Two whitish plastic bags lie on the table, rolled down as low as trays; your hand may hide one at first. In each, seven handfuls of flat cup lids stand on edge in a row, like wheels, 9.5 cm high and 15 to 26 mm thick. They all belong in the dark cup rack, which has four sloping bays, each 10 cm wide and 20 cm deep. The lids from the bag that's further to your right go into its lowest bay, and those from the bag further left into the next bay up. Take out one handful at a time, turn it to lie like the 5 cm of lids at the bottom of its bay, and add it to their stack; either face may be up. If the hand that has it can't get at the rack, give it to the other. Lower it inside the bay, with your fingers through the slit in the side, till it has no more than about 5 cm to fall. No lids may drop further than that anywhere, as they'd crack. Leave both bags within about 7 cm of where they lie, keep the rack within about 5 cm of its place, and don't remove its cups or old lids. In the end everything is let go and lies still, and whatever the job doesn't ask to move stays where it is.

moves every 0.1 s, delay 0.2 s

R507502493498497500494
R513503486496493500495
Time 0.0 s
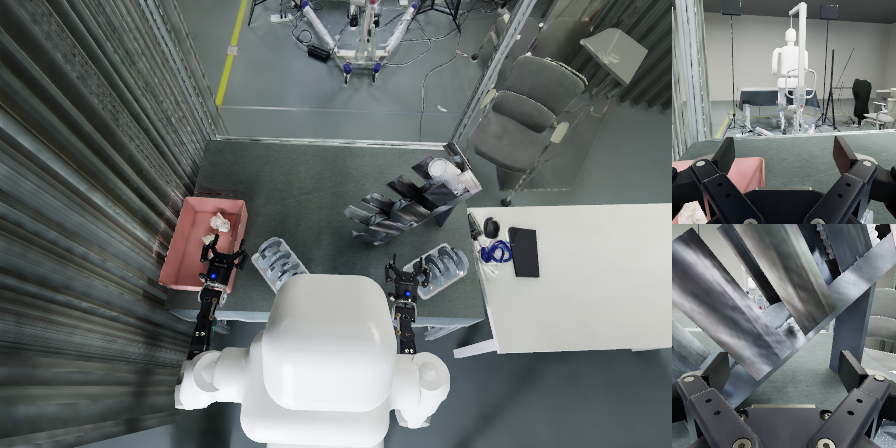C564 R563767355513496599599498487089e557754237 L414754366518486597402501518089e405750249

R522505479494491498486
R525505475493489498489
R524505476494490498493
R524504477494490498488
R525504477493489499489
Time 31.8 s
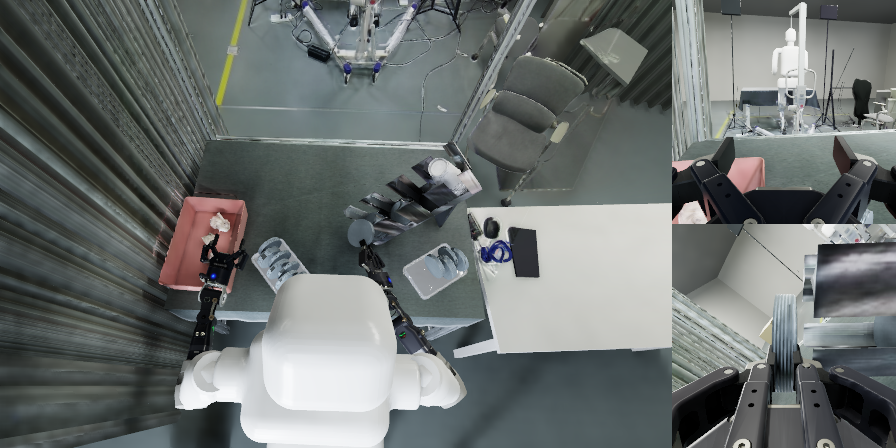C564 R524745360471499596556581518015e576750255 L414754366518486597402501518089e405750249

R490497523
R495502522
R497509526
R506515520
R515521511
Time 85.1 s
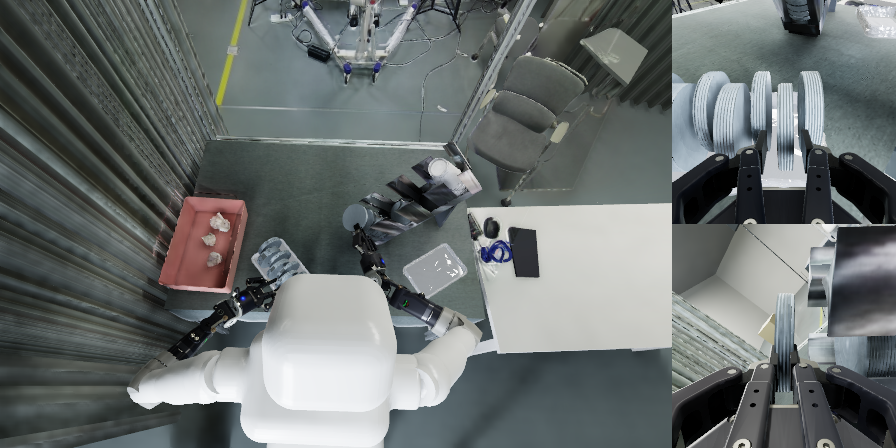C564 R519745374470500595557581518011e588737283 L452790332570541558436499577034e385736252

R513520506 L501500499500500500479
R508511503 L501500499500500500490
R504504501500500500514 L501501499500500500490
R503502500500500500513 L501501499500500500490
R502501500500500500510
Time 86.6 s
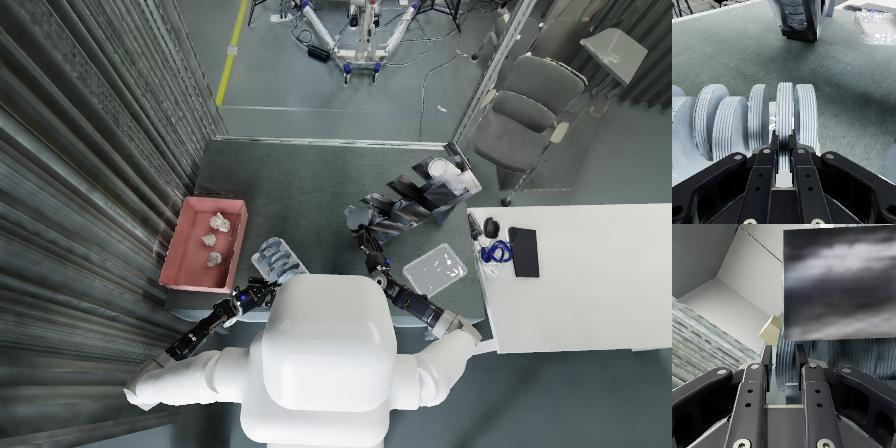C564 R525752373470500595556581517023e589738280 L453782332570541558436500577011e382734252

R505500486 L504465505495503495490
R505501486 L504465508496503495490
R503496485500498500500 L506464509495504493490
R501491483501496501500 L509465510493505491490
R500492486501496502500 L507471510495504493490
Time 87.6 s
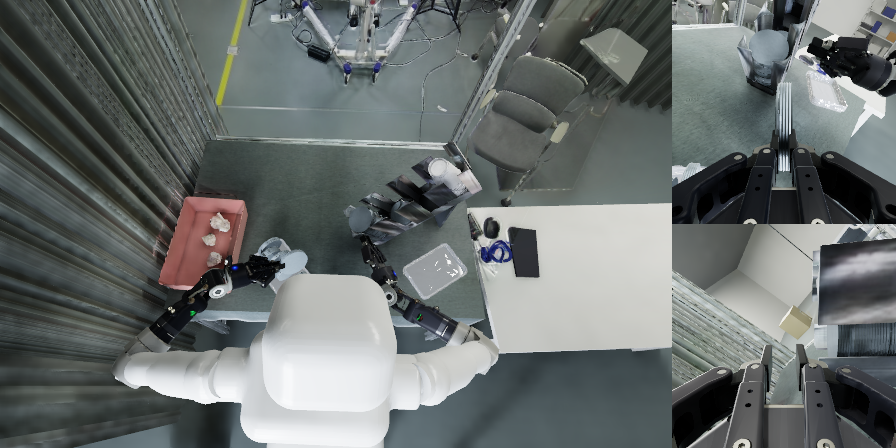C564 R524743359457494590546584528023e597733272 L461747338588532537453538579011e377726267

R491475491503490505506 L516461515491506488490
R492474491504491506505 L518463515491506488490
R492474490503491506500 L520464515491506488490
R492474490503491506500 L522467515490506488490
R492474491504491506500 L524469516490506487490
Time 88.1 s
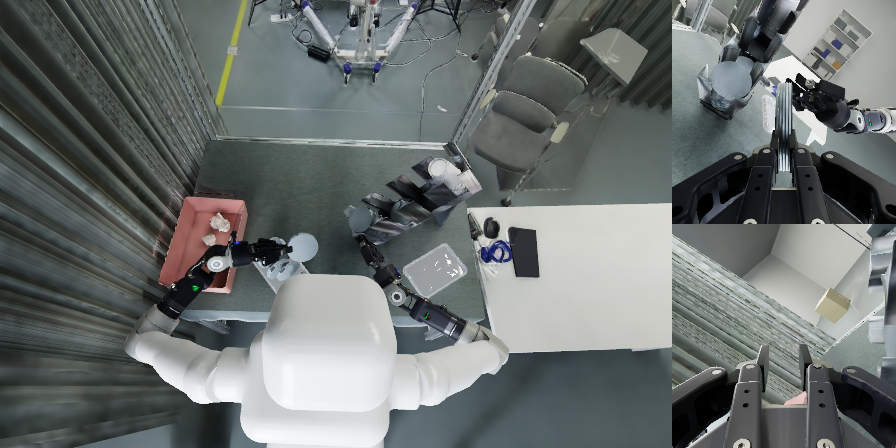C564 R520730354444484581531586539029e601729273 L470727345596517521473562574011e383726281

R491475491503491506500 L527472517491507487490
R492474491503491505500 L529475518490507487490
R494480493503493504505 L526481516492505490490
R496486495502495503505e499501499 L521488512495504493490
R497490496501496502500e499503498 L517491510495503494490
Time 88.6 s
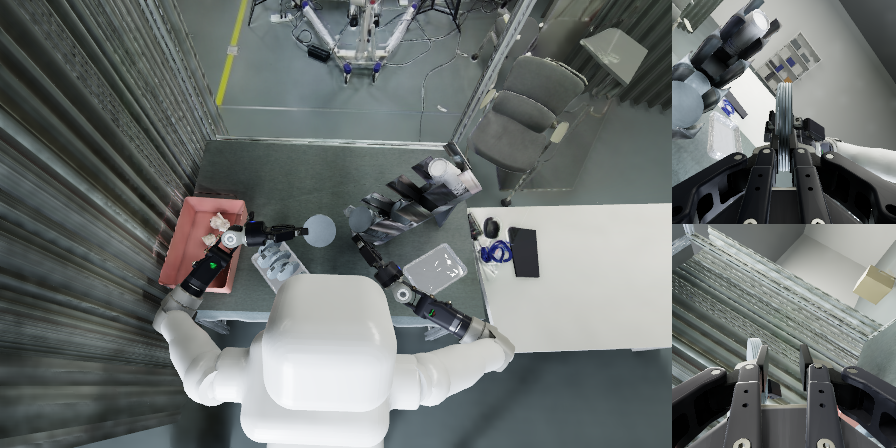C564 R516718350434473570516586548031e603727274 L483715353600498508496579561011e394729295

R497492497501498502500 L514493508496502495490
R497494498501498502500 L510494506497502496490
R497495498 L508495505498502497490
R498495499501499501500 L507496504
R498495499501498501500 L506496503499501498490
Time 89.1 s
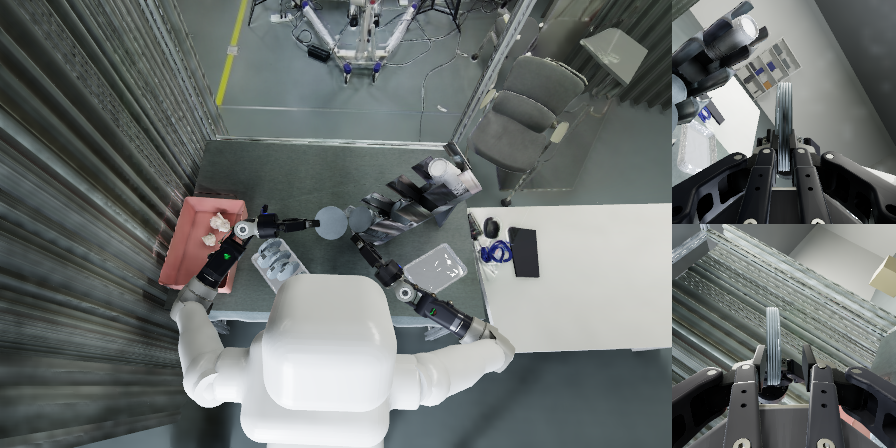C564 R515715348431471566512586550034e603727273 L489712356599491505505583555011e402731301

R498495498 L506497503498501498490
R499495499500499502500 L506497503499501498490
R499495499 L506497503499501498490
R499496499 L504497502
R499498500 L501498501
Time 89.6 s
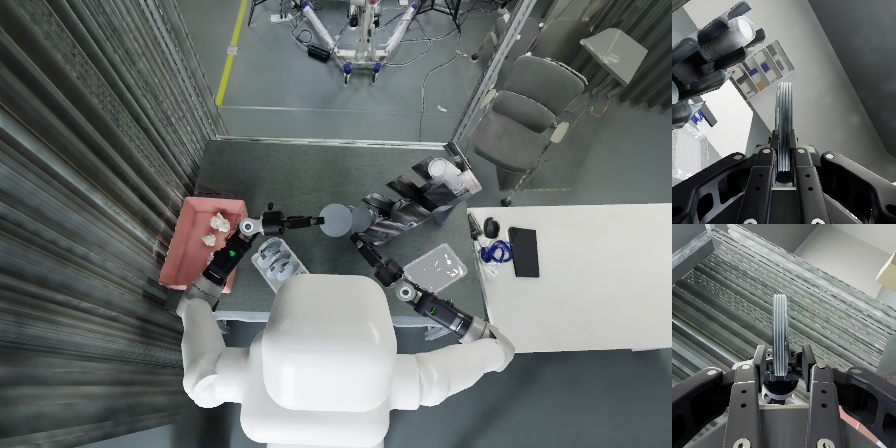C564 R515714347430469565509586551034e603727274 L493711358599488504509585553011e406731303

hold
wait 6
R497498504
R493496507
R488493511
R484492514
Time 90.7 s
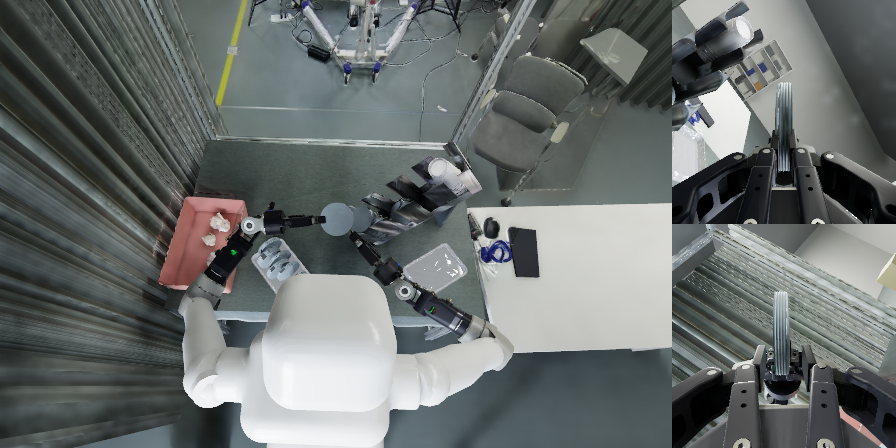C564 R513712349431469565509586551034e602727276 L493711358599487503509585553011e406731303

R488493510
R493496505
R497500502500499500466
R498501500500499500466
R499500499500500500478
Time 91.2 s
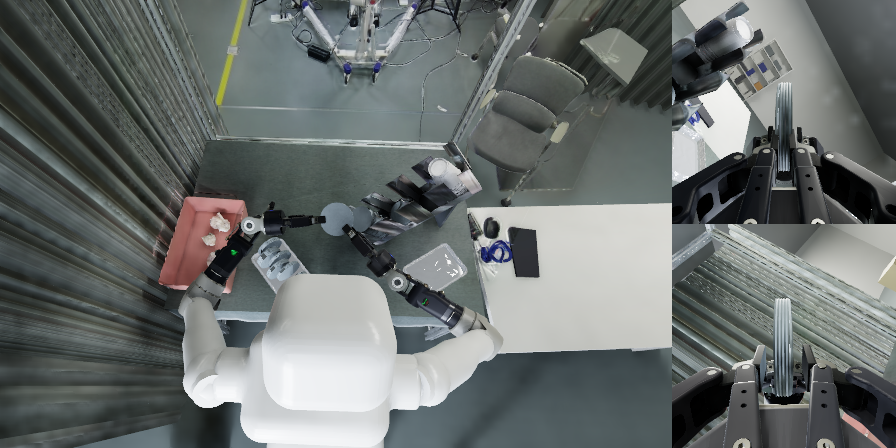C564 R509710354430468565509586551022e598729280 L493711358599487503509585553011e406731303

R499501499500500500489
R499501499500500500489
R499501499500499500489
L500500500500500500524
L500500500500500500524
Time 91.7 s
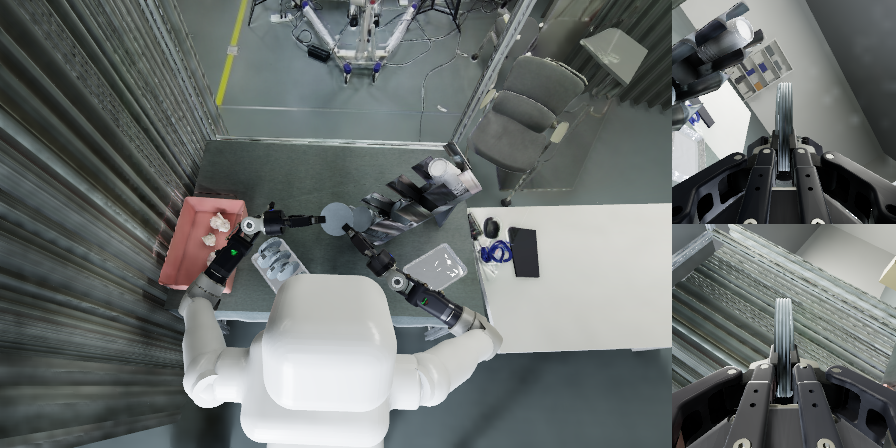C564 R509710354430468564508586551011e598729281 L493711358599487503509585552011e406731303

L500500500500500500518
hold
hold
hold
hold
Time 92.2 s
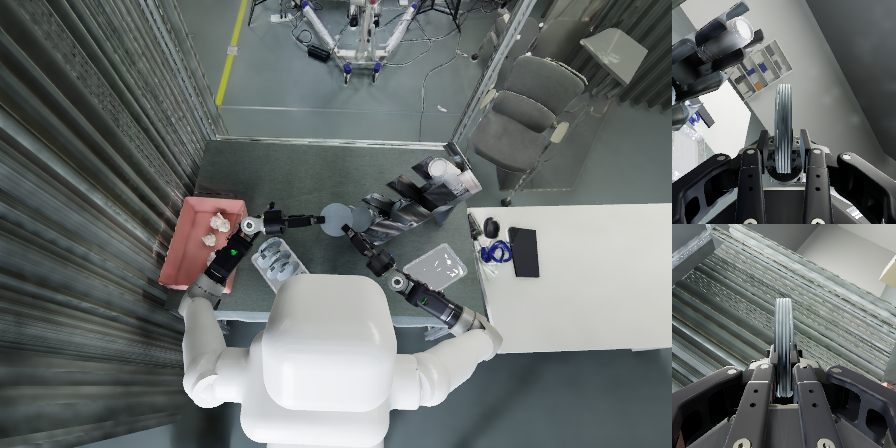C564 R509710353430468564508586551011e598729281 L493711358599487503509585552032e405731303

L493501500
L485502499
L475509497502499502500
L469516495503498504500
L477514496502497504500
R504502503500502499490 L486520493505496507500
R507503506499504498490 L489528487508494510500
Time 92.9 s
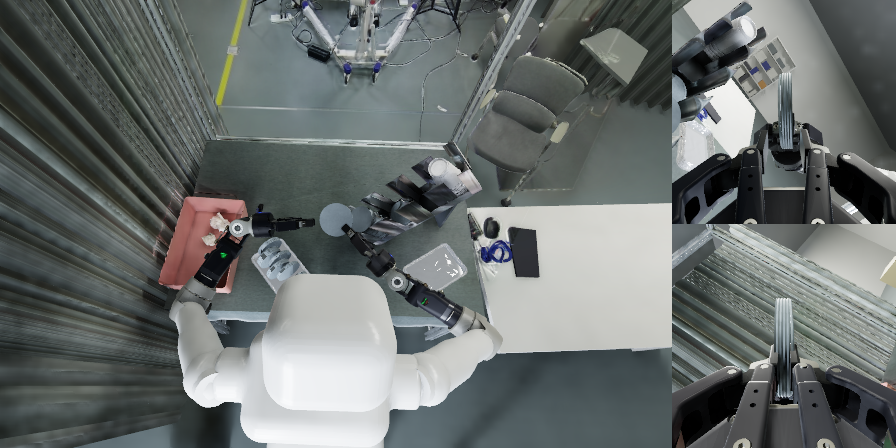C564 R509710353430468564508586551011e598729280 L482715356599491504505583556032e400731298

R506503505499503498490 L491521490505496507500
R508504506499504498490 L491521490505496507500
R512506509499506497490 L489528488509494510500
R509505506499504497490 L491522490506496507500
R511507509498505496490 L491521489505496507500
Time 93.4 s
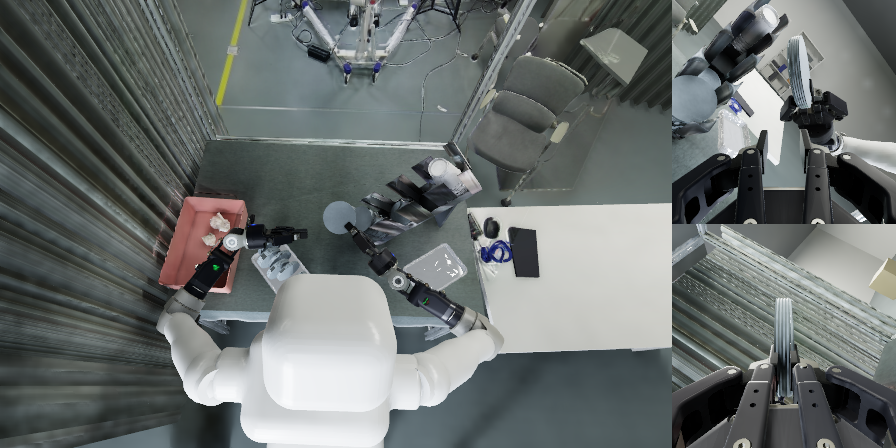C564 R512712356433472569514586549011e599728280 L478727351599505513487573567032e393732290

R516509513498508495490 L488527487508494511500
R512506510499506497490 L491522490505496508500
R512507510498506497490 L491521490505496507500
R517510513498508495490 L489527487509494510500
R513507510499506497490 L491522489505496507500
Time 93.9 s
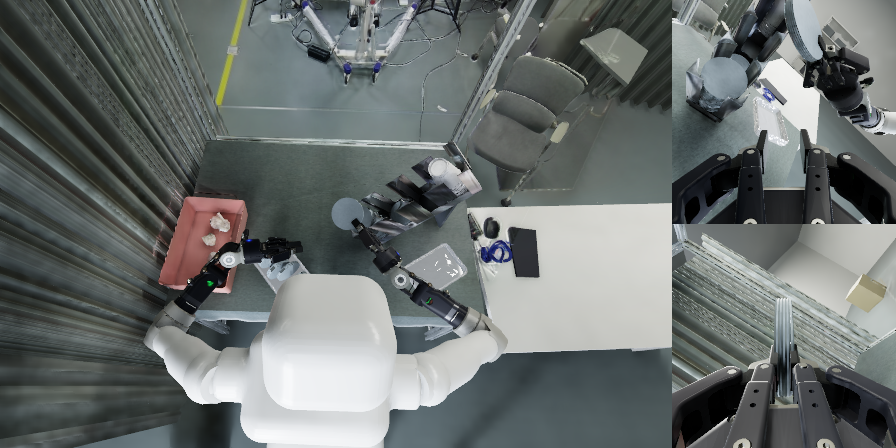C564 R517715361439478576524586544011e600727279 L474738346596517522472561574032e387732280

R512507510498506497490 L491521489505496507500
R516509513497508495490 L488527488509494510500
R512506510498506496490 L491522489505496507500
R512505510499506497490e499503498 L491522489504496507500
R516508514498508496490e498504498 L488527488508494511500
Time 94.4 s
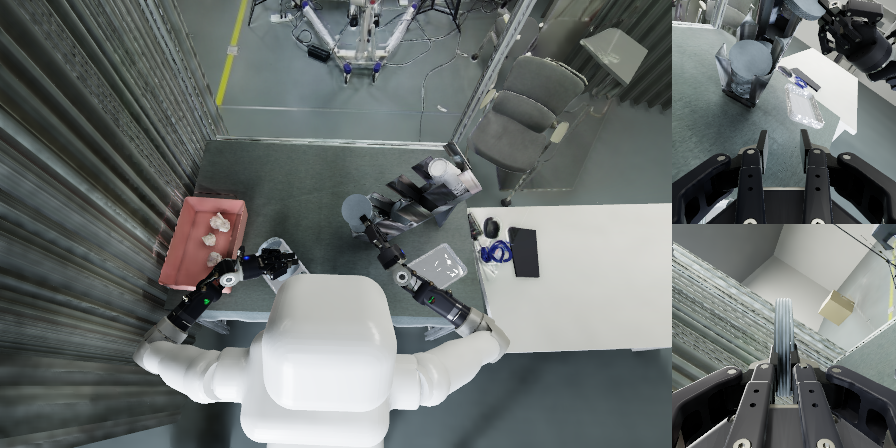C564 R524719367447485584535586537011e601727279 L469750340591527532459546579032e384733270

R511508509498506497490 L492522489505496508500
R511507509499506497490 L492521488505496507500
R515509513498508495490 L488527487509494510500
R511506510499506496490 L491522488505496507500
R509503510499505497490 L492519489504497506505
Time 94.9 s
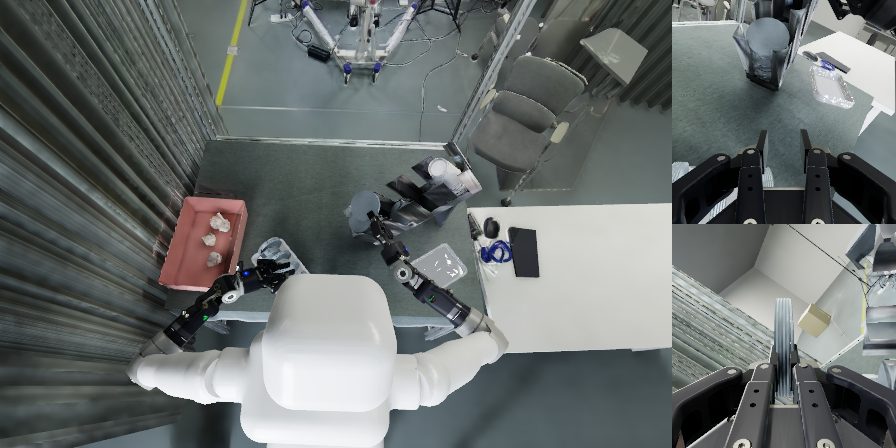C564 R531724373458492590546584529011e600727279 L464762335582535545445525580032e382733261

R511506511498506497490 L491521490506496508505
R511505511499506497490 L492522488505495507500
R506503506500503499490 L496512493503497504500
R505502505500503499490 L497510493502498503500
R506503505499504498490 L496511494503498504500
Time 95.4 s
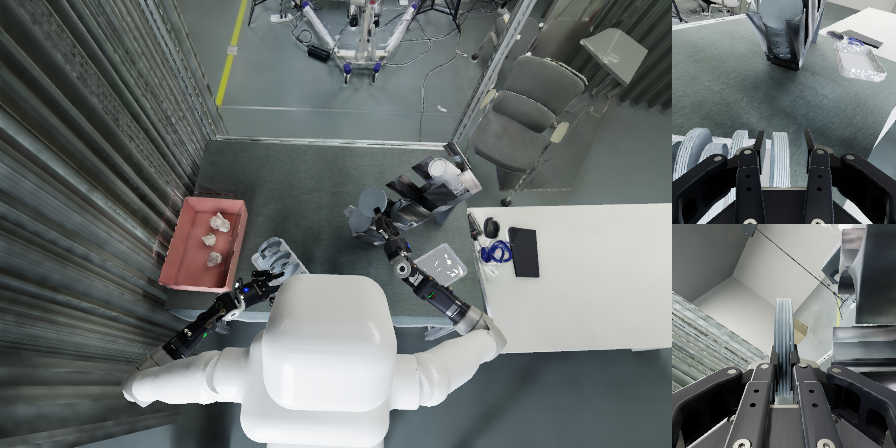C564 R535726377465496594551583523011e600727280 L461771331575539554438511578037e382733253

R506502505499503498490 L497512493502498503500
R505501505500502499490 L498510495502498502500
R504502504500502499490 L497509495501498502500
R503502503500502499490 L498508495501499502500
R503501503500502499490 L498507496501499503500
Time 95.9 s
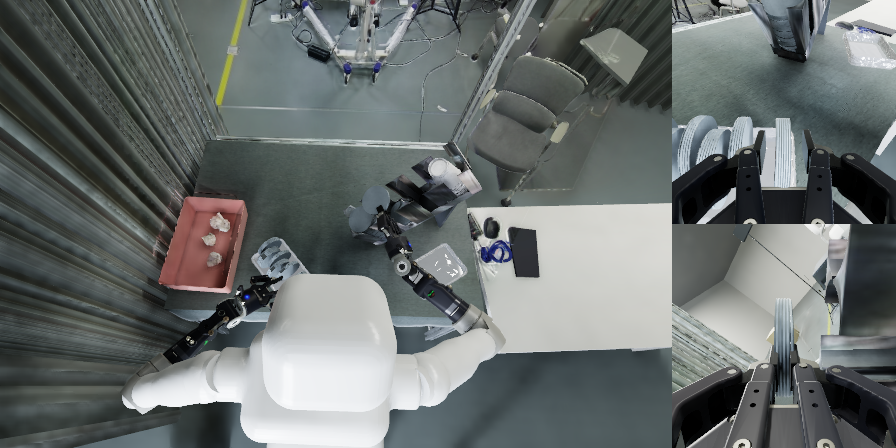C564 R538727379469498595554582519011e599728281 L459775329571540558435503576037e382734249

R503501503500502499490 L498508496501499502500
R503501503 L498507496501499502500
R502501502 L499505497
L500502498
hold
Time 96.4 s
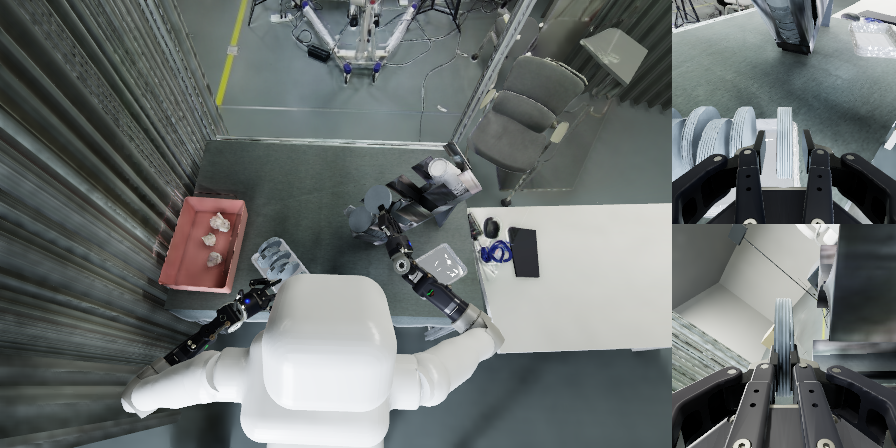C564 R539728381471499596556581518011e599728281 L458778328568541560434499575037e383734248

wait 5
R503504501500501500490 L501505501
R507508502501502500490 L503509502
R513516503501503500490 L505516505
R517523505501503500490 L507522507
R519528506 L506520507
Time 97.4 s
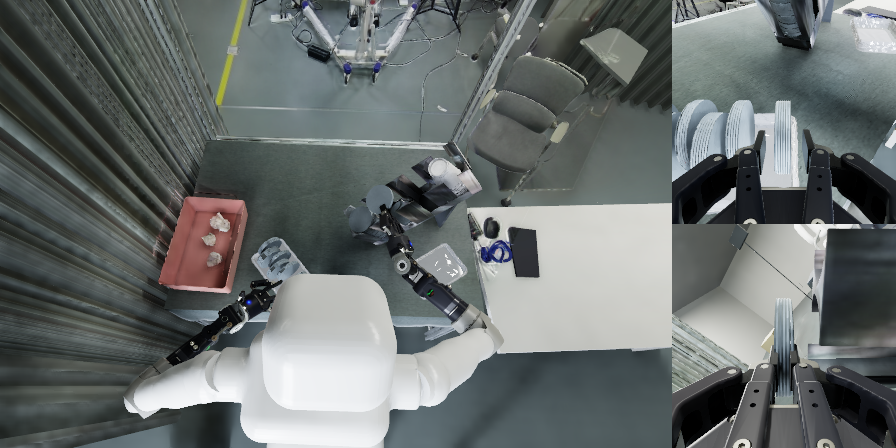C564 R542731382474496596556581518011e598729281 L459782328568542560434499575037e385736248

R520531506 L505515506
R517526504 L503511504
R517526504 L502507503
R519528505 L502504502
R517525505 L501502502
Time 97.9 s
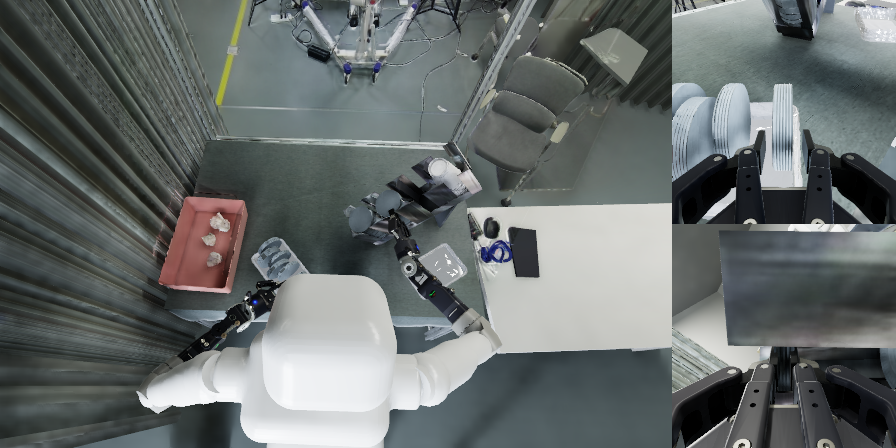C564 R551743385475495597556581518011e597731279 L461790330568542560434499575037e389740250

R516525505 L501500501500500499463
R518528505e489510500 L500499501500500500463
R514520504e491508500 L500500501500500500476
R508511502 L500500501501500500486
R505507501 L500500501501500500486
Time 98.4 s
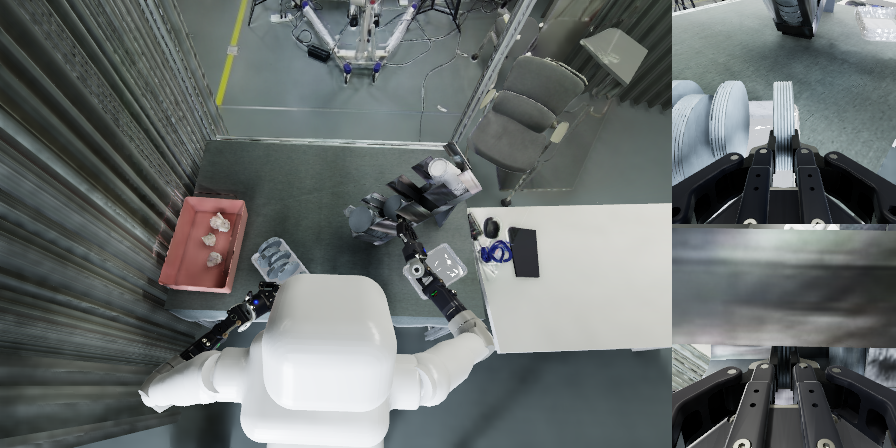C564 R560756387475496597557581518011e594733279 L462791330568542560434500575015e390741250

R503504501500500500514 L500500501500500500486
R501501500500500500513
R500500500500500500510
hold
hold
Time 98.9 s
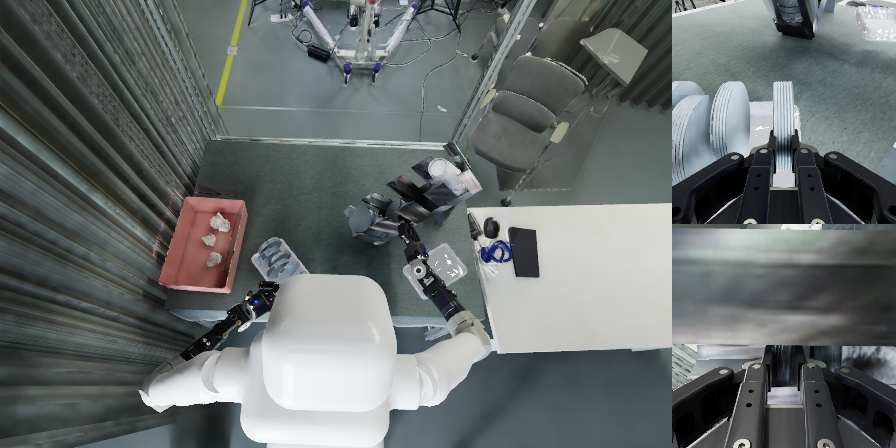C564 R562758387475496597556581518023e593734280 L462791330568541560434499575015e390741250

hold
hold
R501500496 L500494500
R502501492 L500489500
R505501487 L499477500
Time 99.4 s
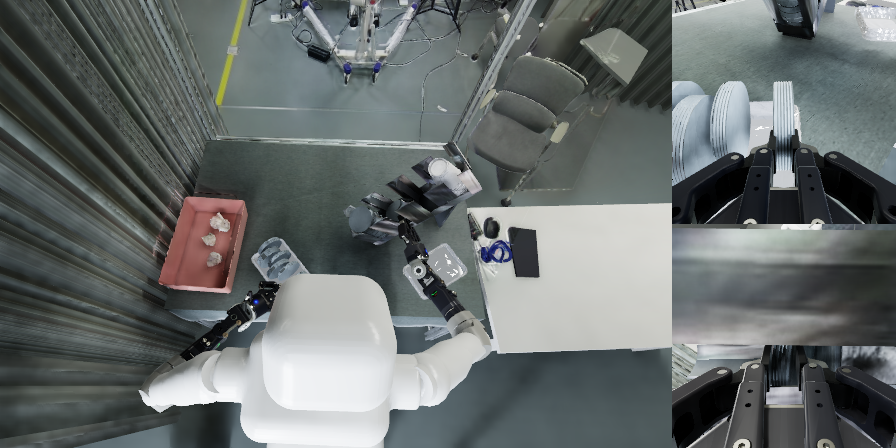C564 R561758387475496597556581518023e594734279 L462790330568541560434499575015e389740250

R506501484 L498468500
R507502484 L499465501500500499490
R505501482 L502466504497502496490
R504498480500499500500 L505466507495504494490
R503498481 L506467510496504494490
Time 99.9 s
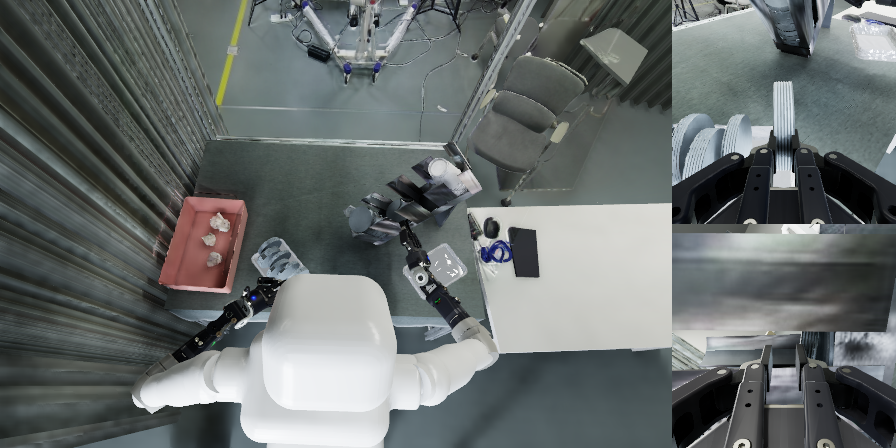C564 R563758379475496597556581518023e597733274 L463775330570541558435504576015e386737252

R492489483501496502500 L509468513494504492490
R479480482502492504500 L512466515491506489490
R474475483502490505505 L514464517491507488490
R474475483502490505505 L513466518492506489490
R474475483502491505505 L514466518491506488490
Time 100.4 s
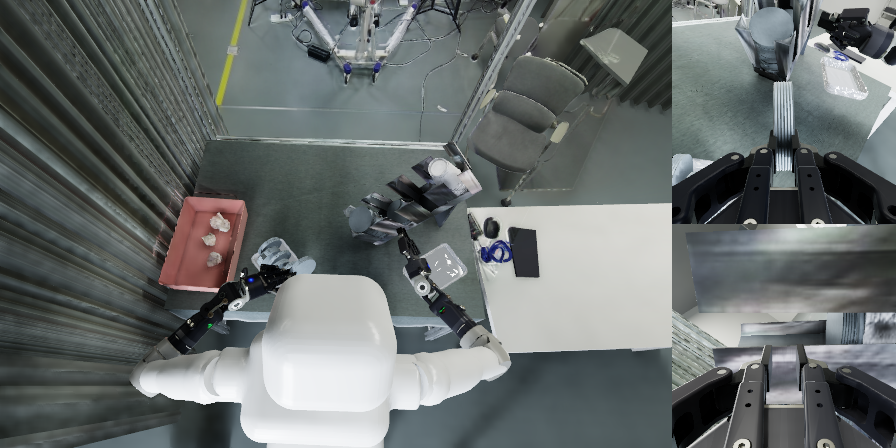C564 R555750370465492593550583526024e602730268 L469758336582536544446528579015e385736262

R473476484502491505500 L515466517491507488490
R473476484502491504500e502500495 L516467517491507488490
R473475483502490504500e501500495 L516467517491506488490
R473475483502490505500 L516467516490506488490
R472475484502491505500 L517468516490507487490
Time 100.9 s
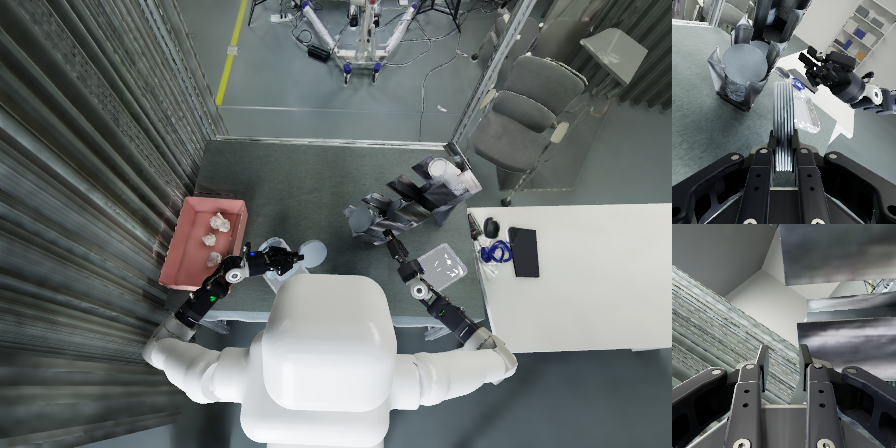C564 R541737362450484585537585537029e604728267 L477741344593523528464553576015e389736278

R473475484502491505506 L517468516491507487490
R472475484502490505506 L517468515491506488490
R472474484502490505505 L517468515490506488490
R471473484502490505500 L517469515490507488490
R473476485502491504500 L517470515490507488490
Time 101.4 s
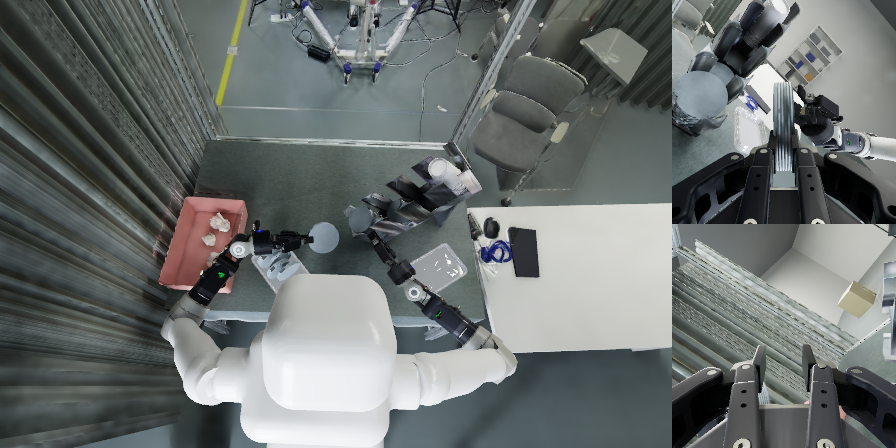C564 R527724354438475574522586546035e603728268 L485725351599505513488574566015e398735291

R476478487502492504500 L517471514491506489490
R481482489501494504500 L514476511493505491490
R484486491501495503500 L512480508494504492490
R491493495500497502500 L506490504496502496490
R497498499 L502497501
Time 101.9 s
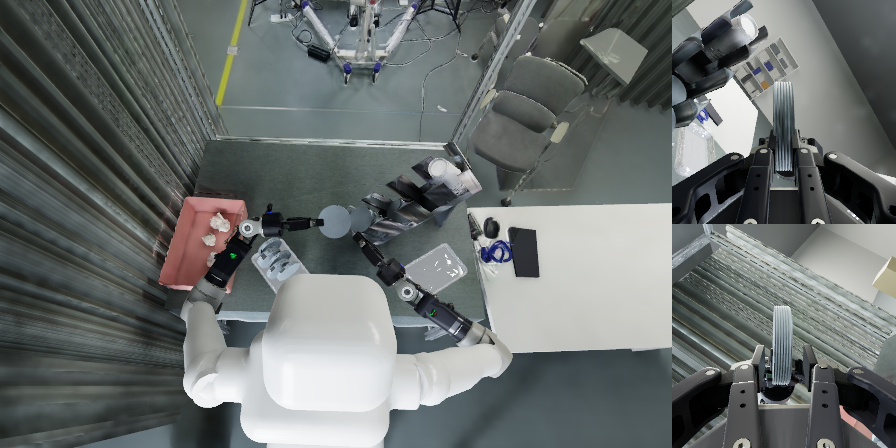C564 R515713348431469565510585551035e602729271 L493711358599488503509584553015e408734301

hold
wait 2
R496498504
R493496507
R488494512
R485493515
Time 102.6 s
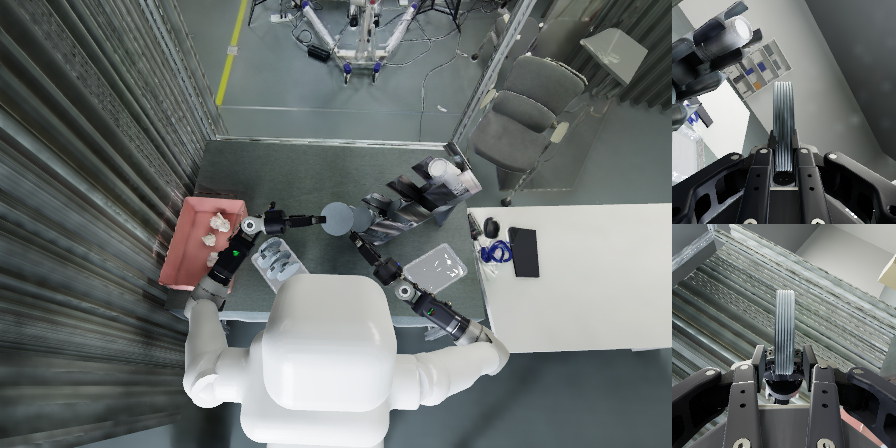C564 R513712349430468564508585551035e600731273 L493710358599487503510585552015e409734303

R488493511
R494496506
R498499502500500500464
R499500501500500500464
R500501500500500500477
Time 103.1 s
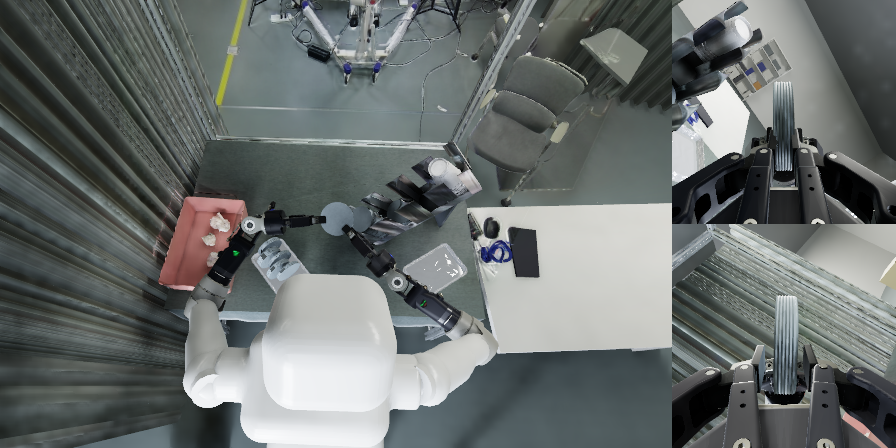C564 R509710353430468564508585551023e596733278 L493710358599487503510585552015e409734303

R500500500500500500485
R500500500500500500485
R500500500500500500485
L500500500500500500524
L500500500500500500524
L500500500500500500519
L500500500500500500505
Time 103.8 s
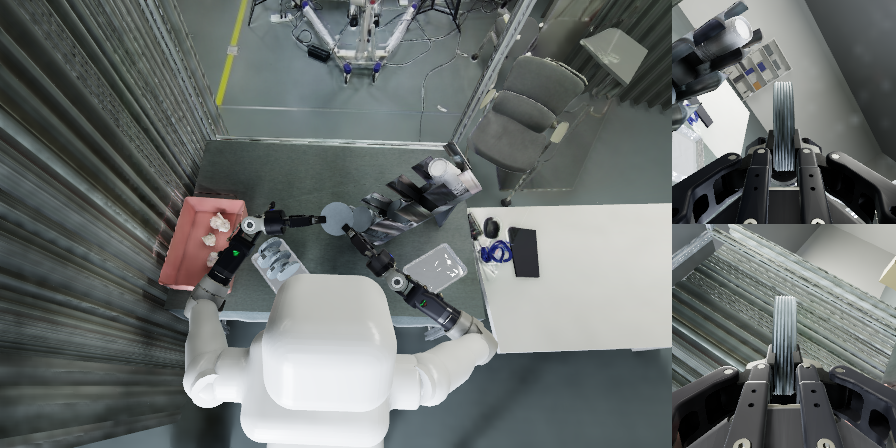C564 R509710353430468564508585551015e596733278 L493710358599487503510585552033e409734303

hold
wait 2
L492501500
L484502499
L475509497502498502500
L470515494503498504500
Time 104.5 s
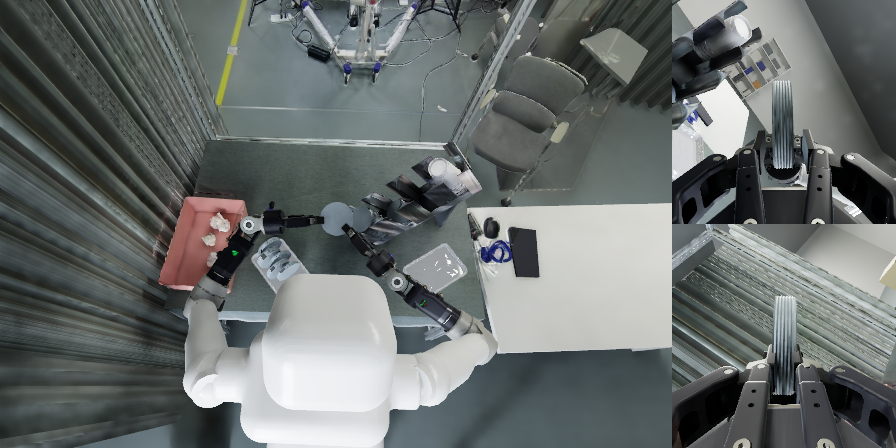C564 R509710353430468564508585551015e596733278 L490710358599487502510585552037e407733301

L477512494502498503500
R503502502500501499490 L483517490504497506500
R506504505499503498490 L485525485508496510500
R506504505499503498490 L488521488506496508500
R508504506499504498490 L488521486505496508500
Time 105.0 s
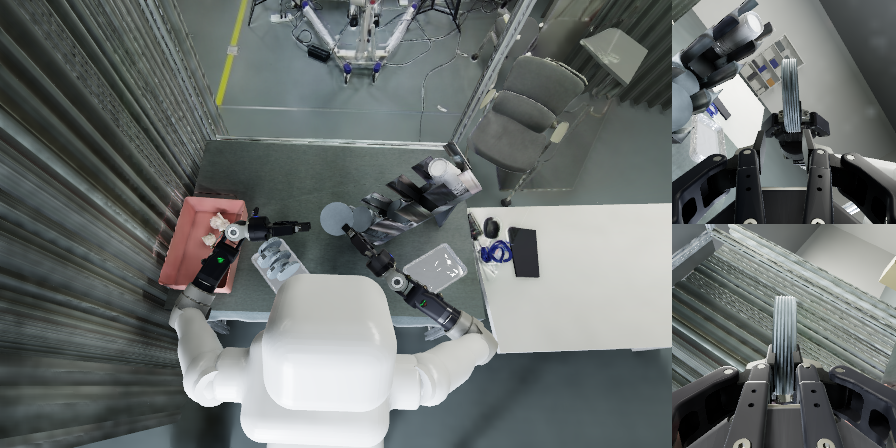C564 R509710354431469566510586550015e596732278 L480719353600497506498579561037e399733294

R511506509499505497490 L486526483508496510500
R509505507499504497490 L488522486506497508500
R512507509498506496490 L487521488505496508500
R515508512498508496490 L484526486508495510500
R512506509499506497490 L487521488506497508500
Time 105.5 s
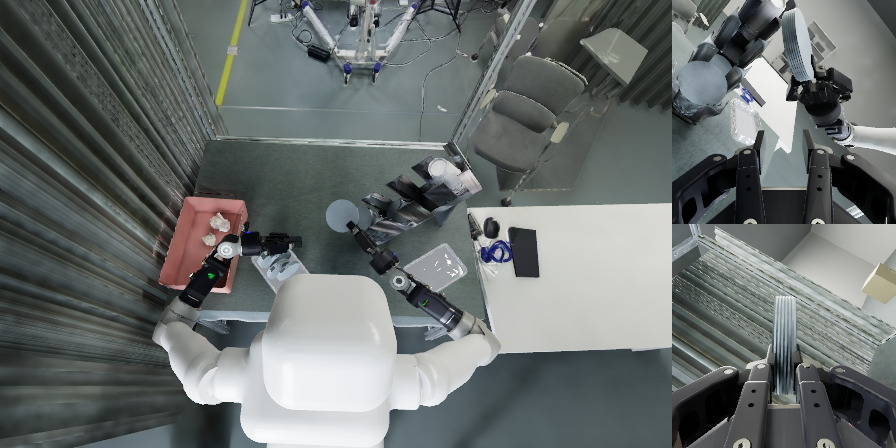C564 R514713358435474572518586547015e597731277 L474730347598511514482570570037e391734284

R513507510498506496490 L487521490505497508500
R516509514498508495490 L483526491508495510500
R513507510499506497490 L486521491505496508500
R513507510499506496490 L486521492505496508500
R516509513498508495490 L482526494508495510500
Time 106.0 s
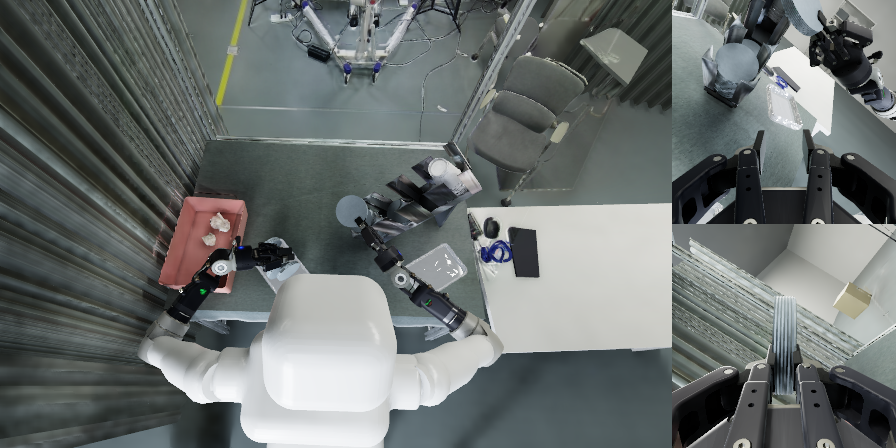C564 R520716363443480579528586542015e598730277 L467742341594525523467556576037e385733274

R512506510498506497490 L486521494505497507500
R512505510498505497490 L485521495505497507500
R516508514498507495490 L480526497508496510500
R513506511499506496490e498503499 L485521496505497508500
R512505510499506497490e497504499 L484521497505496508500
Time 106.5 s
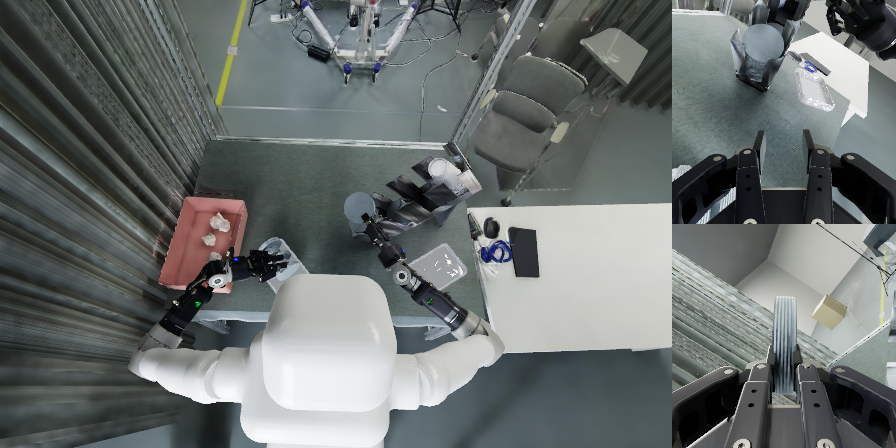C564 R526721369451488586539586534015e599730277 L458754340587536534454537580037e382732266

R514509512498508496490 L480526498508495510500
R512507510498506496490 L484521497505496508500e493492490
R511505510499505497490 L484521499505497507500e492491494
R512506512499506497490 L482523500506497509500
R511506511499506497490 L484523498505496508500
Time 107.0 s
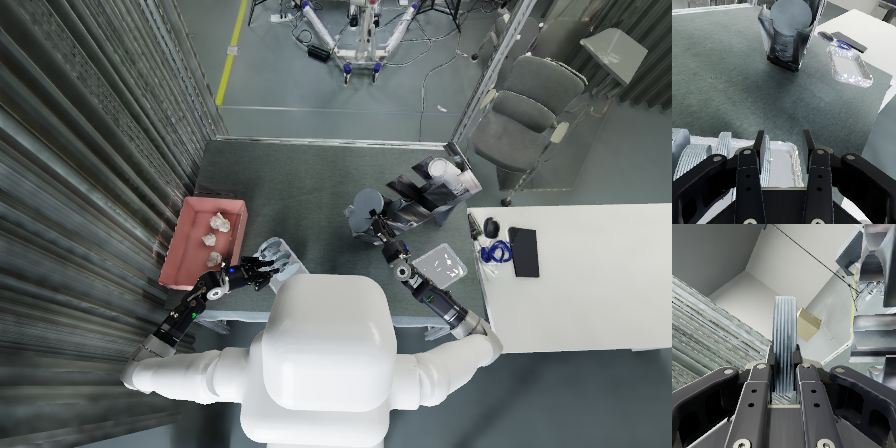C564 R532724374460493591548584527015e598731278 L450765340579543545444519580037e380731260

R506502506499504498490 L491513499503498504500
R505502505499503498490 L493510499502498503500e496495499
R506502505500503499490 L492510501503498504500e495494500
R506503506500503499490 L492511499502499504500
R505502505499503498490 L493510500502499503500
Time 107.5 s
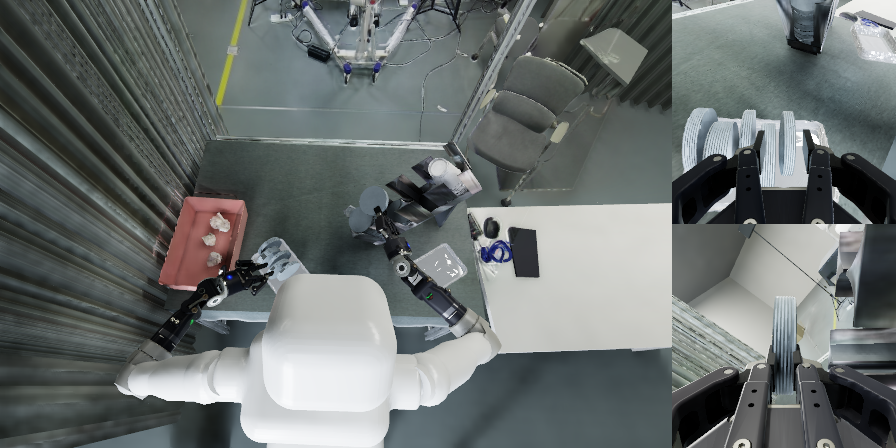C564 R536726378467497594553582522015e597731279 L445773340572547551439507579037e379729257

R504501504 L494509499501499503500
R503500503 L495507499501498502500
R503501503500502499490 L496507499501498502500
R503501503 L496507499501499502500e498497501
R503501502500502499490 L496506500501499502500e497497501
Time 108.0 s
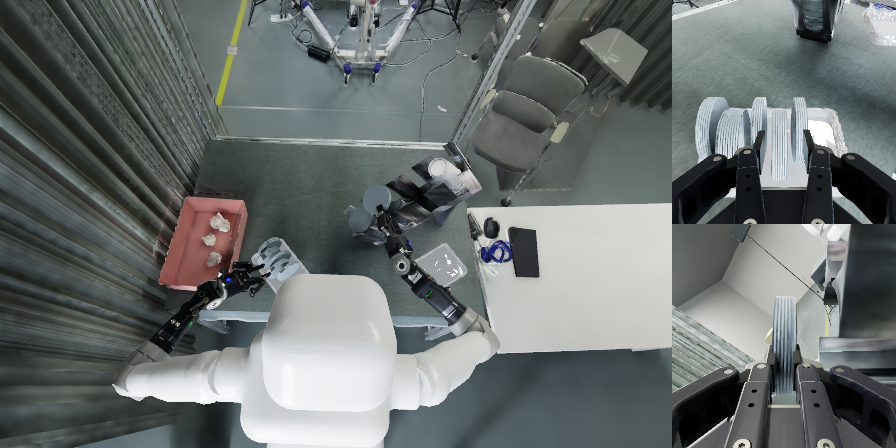C564 R538727380470499596556581518015e597731280 L442776340568549554437501578037e378729257

R502501502 L496505500
L499502500
hold
hold
hold
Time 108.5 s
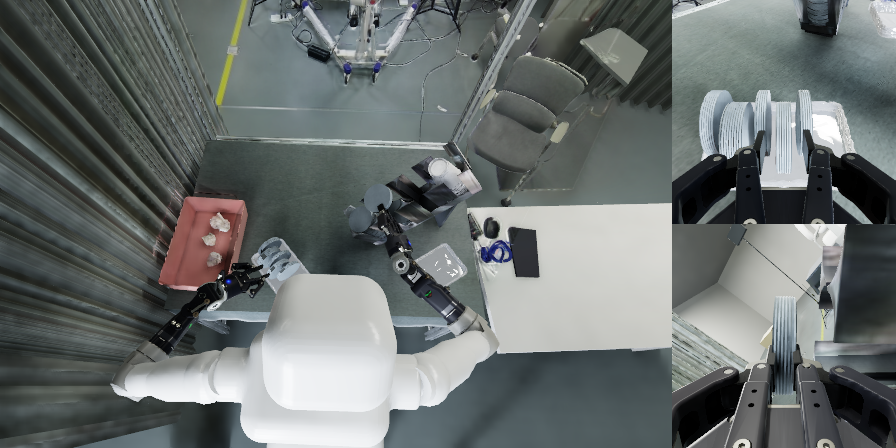C564 R539727381472499596556581517015e596731280 L441778340567549556436499577037e378729257

R504504501 L501505501
R506508501 L502509502
R511515502501501500490 L505515504
R516520503 L507521505
R520526504 L507520504
R522529505 L506516503
R516523504 L504510502
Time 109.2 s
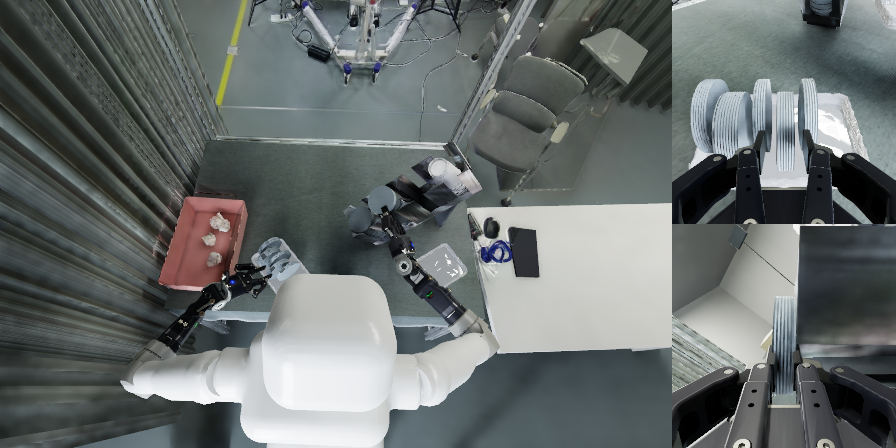C564 R545735382473497596556581519015e597732278 L442786342567550556436499577037e381733259

R516522504 L503505502
R519526505 L502503501
R516523504 L502503500e498498504
R514522504e493507498 L501502500500500499463e497497504
R517525505e491509500 L499500501500500500463
